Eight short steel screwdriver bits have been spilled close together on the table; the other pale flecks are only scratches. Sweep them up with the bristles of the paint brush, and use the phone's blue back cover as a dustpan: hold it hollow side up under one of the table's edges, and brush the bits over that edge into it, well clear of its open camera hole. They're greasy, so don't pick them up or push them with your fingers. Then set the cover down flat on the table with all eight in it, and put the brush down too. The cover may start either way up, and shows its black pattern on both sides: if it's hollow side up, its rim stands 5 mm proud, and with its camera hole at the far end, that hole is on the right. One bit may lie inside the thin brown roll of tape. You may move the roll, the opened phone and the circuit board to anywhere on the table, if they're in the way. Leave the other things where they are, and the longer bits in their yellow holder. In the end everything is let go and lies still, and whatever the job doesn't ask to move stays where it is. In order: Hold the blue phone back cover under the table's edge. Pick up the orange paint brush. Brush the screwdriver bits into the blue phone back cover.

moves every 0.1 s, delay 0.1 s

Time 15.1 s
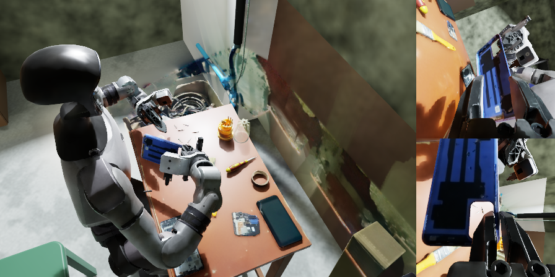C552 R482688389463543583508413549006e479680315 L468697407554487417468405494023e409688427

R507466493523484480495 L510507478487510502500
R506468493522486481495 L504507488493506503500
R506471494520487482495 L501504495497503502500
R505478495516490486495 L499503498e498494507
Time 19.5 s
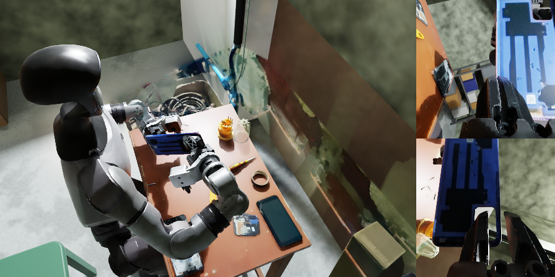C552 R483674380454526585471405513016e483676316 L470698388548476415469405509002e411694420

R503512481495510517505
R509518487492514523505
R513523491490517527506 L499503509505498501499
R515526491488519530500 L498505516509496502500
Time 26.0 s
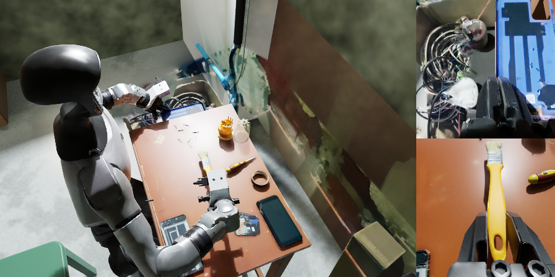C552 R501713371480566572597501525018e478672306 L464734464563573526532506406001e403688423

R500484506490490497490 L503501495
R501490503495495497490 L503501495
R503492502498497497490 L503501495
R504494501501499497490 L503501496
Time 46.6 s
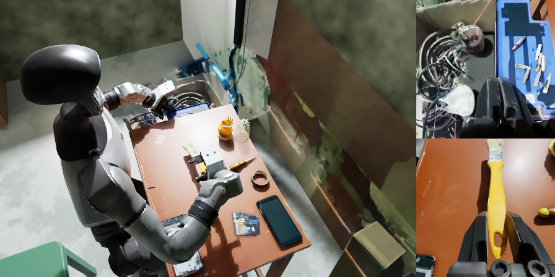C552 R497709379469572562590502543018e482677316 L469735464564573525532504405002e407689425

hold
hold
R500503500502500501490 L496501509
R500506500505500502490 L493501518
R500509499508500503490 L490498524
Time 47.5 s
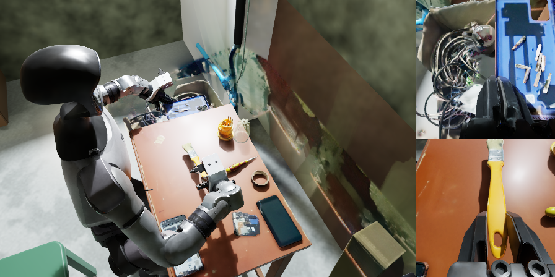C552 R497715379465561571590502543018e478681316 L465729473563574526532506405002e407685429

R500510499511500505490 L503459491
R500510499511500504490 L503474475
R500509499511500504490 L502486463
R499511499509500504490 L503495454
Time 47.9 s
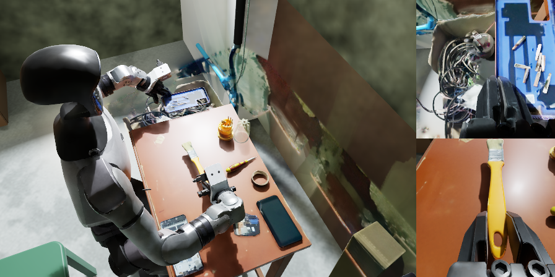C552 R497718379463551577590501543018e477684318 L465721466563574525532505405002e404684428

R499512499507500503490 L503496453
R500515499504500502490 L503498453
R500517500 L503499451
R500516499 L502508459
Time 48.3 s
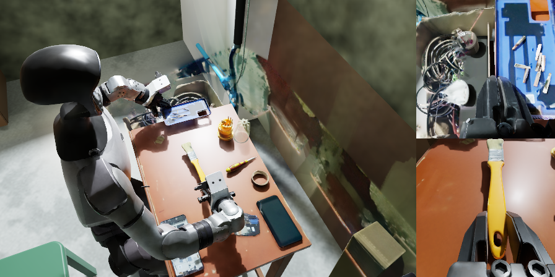C552 R496724379462545581591501542018e476686322 L467720449564573526533505406002e401689420

R499515498 L501515467
R499509499 L500519482
R499505500 L501517491
L501511497
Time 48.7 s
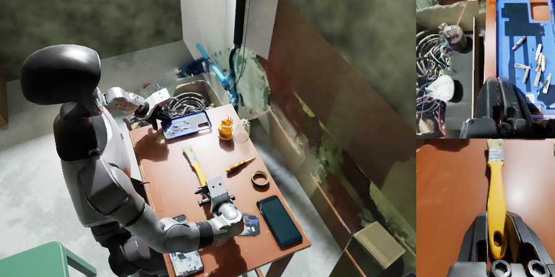C552 R496727378462545581591501542018e477686325 L467725444564573526532505405002e400691415

L500507496
L499504496
Re504496498 L499504496
R499500500500499500517e504496498 L498503496498500501514
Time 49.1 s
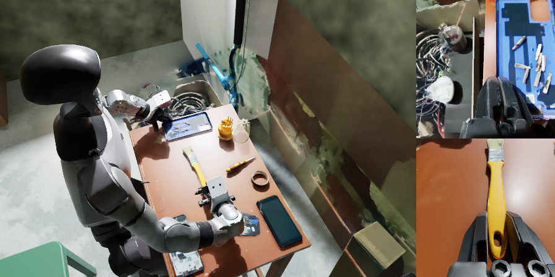C552 R496727378461545580590501543018e477686325 L467726444564572526532505405002e400691415

R500500500500500501517 L498503497498500501514
R500500500500501501514 L498503497498500501510
L499501498e501503496
hold
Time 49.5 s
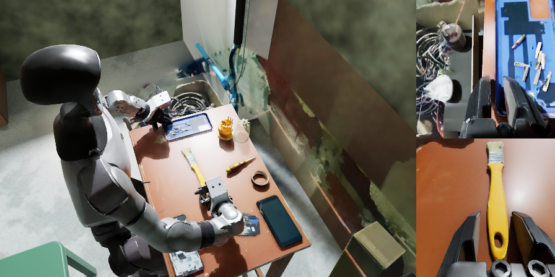C552 R496727378461545580590501543033e478685325 L467727442564573524532503405014e400691414

hold
hold
hold
hold
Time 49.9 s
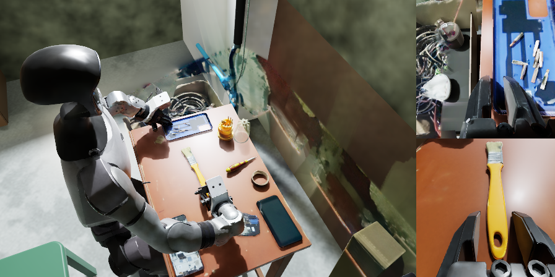C552 R496727378461545580590502543033e478685324 L467727442564573524532503405014e400692414

R500489500 L500487500
R500479500 L499474500
R504464491501499499506 L490462495500500499506
R508455485501499500506 L481458491500501500506
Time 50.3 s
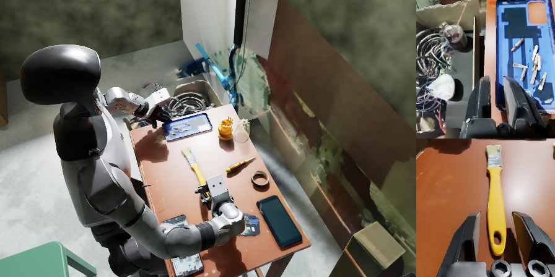C552 R497722377462546580590501543035e478683319 L466720443563573526533505406016e401692415

R512454479501500500509 L478463490500501500507
R510457480502500501506 L480471490
R506472488 L486481492
R504485495 L490485493
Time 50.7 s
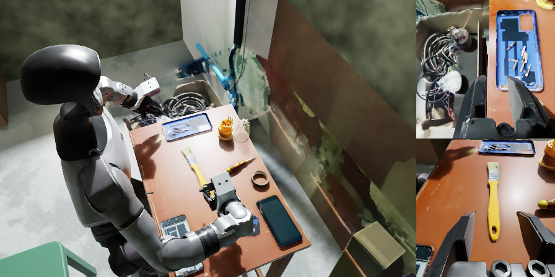C552 R500708370461546580590501543044e479678312 L459709441563573527533505406022e400691416

R502495500 L496491494
R502498499 L499495494498502499500
R502498499e502496497 L500501496497500500500
R503498499e502496498 L500501498
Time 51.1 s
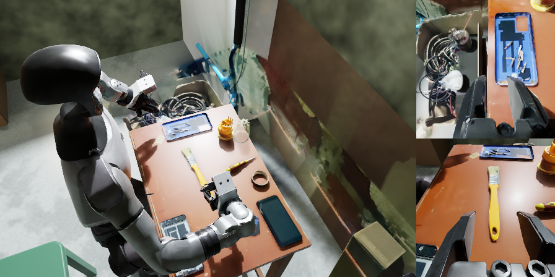C552 R500707369461545580590502543044e479677311 L457706440563573527532506406022e398689418

L500501498
L500501498
hold
hold
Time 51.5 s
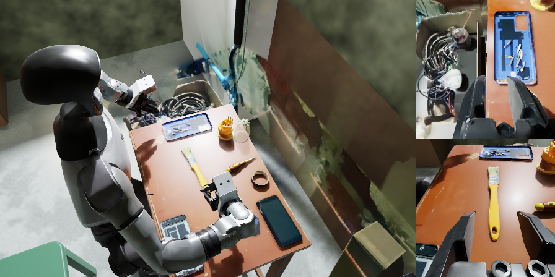C552 R500707369461545580590502543044e479676310 L457706440563573525532505405022e398689418

hold
hold
hold
hold
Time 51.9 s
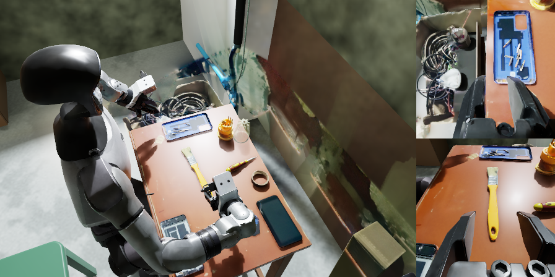C552 R501707369461545580590501543044e479676310 L457706440563573525532505405022e398689418

hold
hold
hold
hold
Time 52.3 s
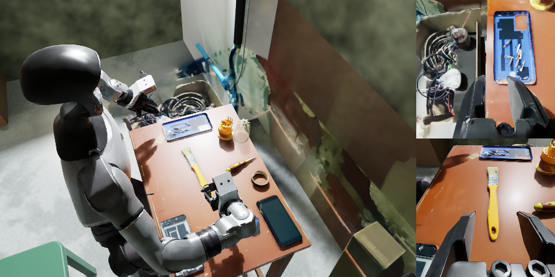C552 R501707369461545580590501543044e479676310 L457706440563573525532505405022e398689418

hold
hold
hold
hold
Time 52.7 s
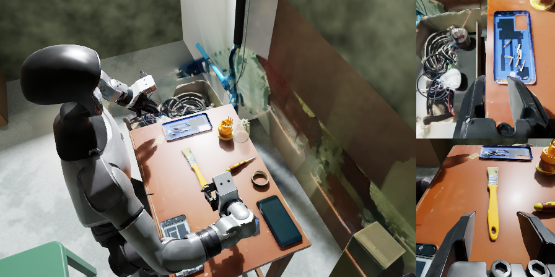C552 R501707369461545580590501543044e479676310 L457706440563573525532505405022e398689418

hold
hold
hold
hold
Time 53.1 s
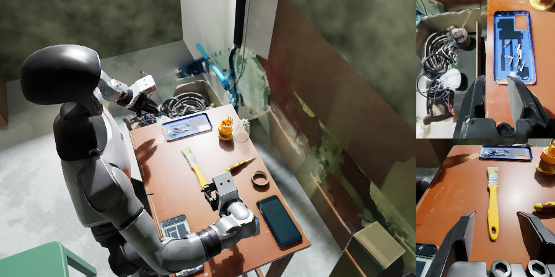C552 R501707369461545580590501543044e479676310 L457706440563573525532505405022e398689418

done
